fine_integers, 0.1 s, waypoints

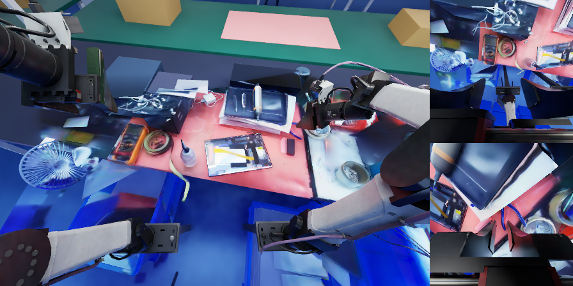R 379 -340 76, 52 44 -73, 51 -85 -14, 26. L 273 277 299, 46 0 -89, 0 -100 1, 87. Camera 44 5 542, 48 0 -88, -2 -100 -1
37884,-33999,7626,-25818,-6377,-9361,2642,27311,27652,29947,30479,60,7417,8700

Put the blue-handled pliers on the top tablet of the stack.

37650,-33982,5642,-25928,-6229,-9243,2610,27302,27650,29962,30478,55,7424,8700
